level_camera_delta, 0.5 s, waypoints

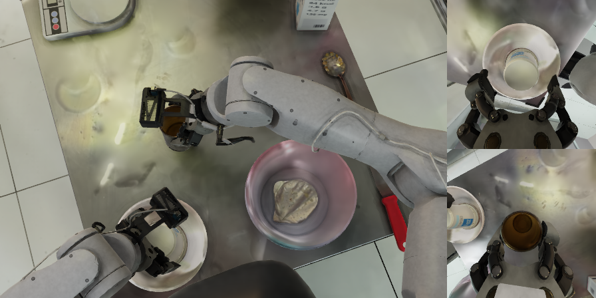R -92 1026 322, -56 83 2, 7 1 100, 70. L -131 1071 96, 27 93 24, 65 0 -76, 112. Camera 1159, 0 97 26, 100 0 0

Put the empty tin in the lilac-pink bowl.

R546414478502491501459 L421426524518473490501
